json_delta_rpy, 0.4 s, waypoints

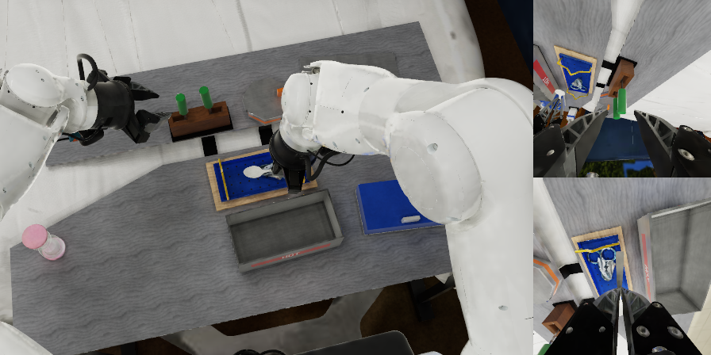R 429 -27 238, 4 24 -97, -98 19 0, 5. L 562 147 313, 29 -65 -70, 92 40 0, 42. Camera 72 65 1143, 35 -8 -93, -22 -98 0

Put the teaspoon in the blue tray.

{"right": {"position": {"x": 13.5, "y": 31.7, "z": -12.6}, "rotation": {"roll": 0.6, "pitch": -0.5, "yaw": 1.6}, "grip": 0.00}, "left": {"position": {"x": 0.0, "y": -0.1, "z": 0.0}}}
